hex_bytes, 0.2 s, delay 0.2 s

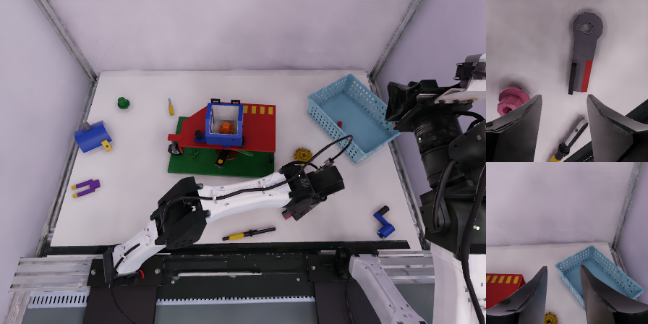R 294 365 346, -1 -9 100, 100 0 1, 33. L 148 774 269, 21 92 32, 60 13 -79, 44. Camera 837, 1 88 47, 100 -1 0

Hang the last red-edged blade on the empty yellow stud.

7F97FD7FD8008008009E77CF82C81177B7978457B8
